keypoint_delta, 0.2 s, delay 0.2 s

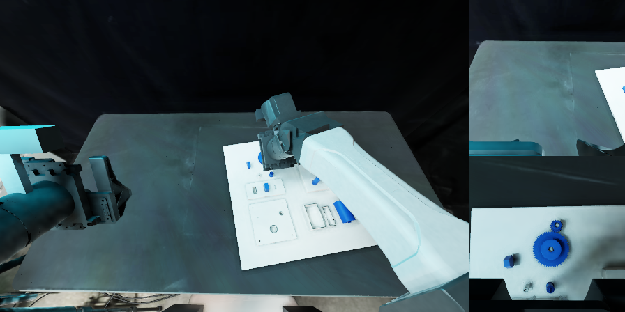R 102 485 246, -5 91 41, 99 -1 14, 29. L -243 319 109, -1 67 75, 100 1 1, 74. Camera 552, -2 86 51, 100 2 0

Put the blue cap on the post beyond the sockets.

R503511502502502496493502496 L500500500500500500500500500
